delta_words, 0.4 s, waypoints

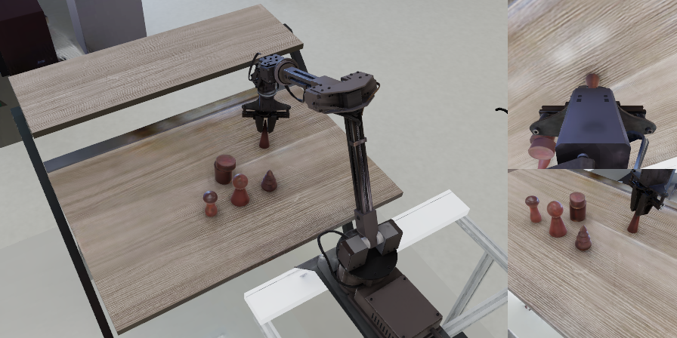R 37 806 872, -1 100 1, 100 1 0, 10. Camera 865, 1 74 68, 100 -2 0

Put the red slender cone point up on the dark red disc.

R left 15 up 44 near 25 tipnear 1 ccw 7 tipright 1 close 7
